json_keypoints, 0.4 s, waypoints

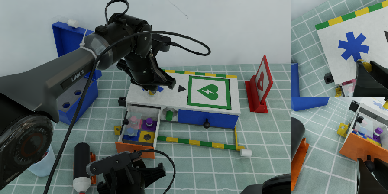R 278 73 41, 89 -1 -46, 15 -94 30, 18. L 443 28 108, 29 -16 -94, -50 -87 0, 15. Camera 10 22 557, 66 3 -75, 0 -100 -4
{"right": {"points": [172.2, 74.2, 96.9, 275.6, 91.1, 35.4, 281.3, 55.4, 46.9]}, "left": {"points": [408.2, 47.6, 221.1, 434.1, 12.8, 107.9, 451.8, 43.4, 108.0]}}

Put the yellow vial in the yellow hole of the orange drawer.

{"right": {"points": [172.4, 74.0, 97.0, 277.2, 82.5, 38.2, 280.2, 63.7, 44.3]}, "left": {"points": [374.6, 49.8, 247.1, 411.4, 21.1, 136.1, 419.9, 39.2, 136.0]}}
